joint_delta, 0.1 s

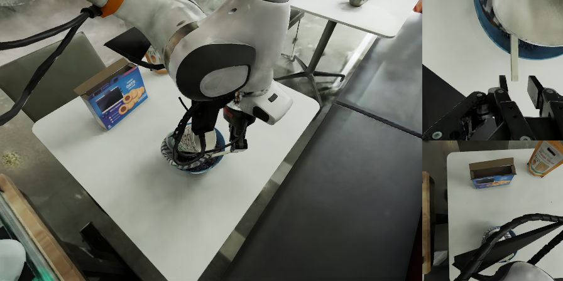R joints -22 24 -2 -110 2 134 22, 567 -251 119, -2 1 -100, 75 66 -1, 31. Camera 303 -394 568, 43 36 -83, 63 -77 -1

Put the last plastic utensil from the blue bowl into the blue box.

R504515500490495532504499
